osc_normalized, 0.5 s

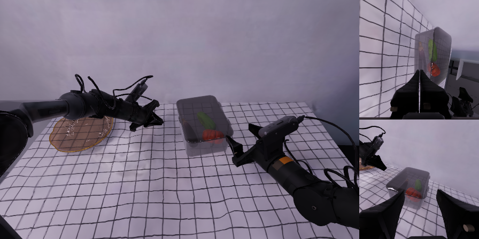R 301 -150 176, 90 35 -27, 40 -90 18, 71. L 409 101 118, 32 -65 -69, 16 -68 71, 0. Camera 7 17 549, 69 2 -72, 0 -100 -2

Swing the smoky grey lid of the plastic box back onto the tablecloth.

[0.003, -0.002, 0.000, 0.000, 0.000, 0.000, -0.39, 0.002, 0.000, 0.005, 0.000, 0.000, 0.000, 1.00]
